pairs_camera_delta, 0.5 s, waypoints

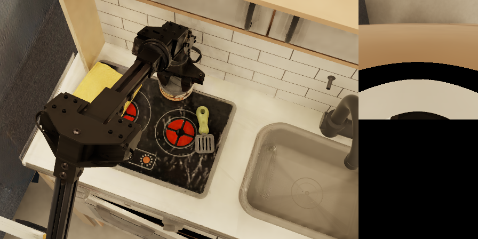R -5 -71 922, 2 33 94, 94 31 -13, 31. Camera 878, 0 -36 -93

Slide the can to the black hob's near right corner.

position x=-3 y=+6 z=+3 rotation rx=-2.0 ry=-0.8 rz=+0.6 grip=-1
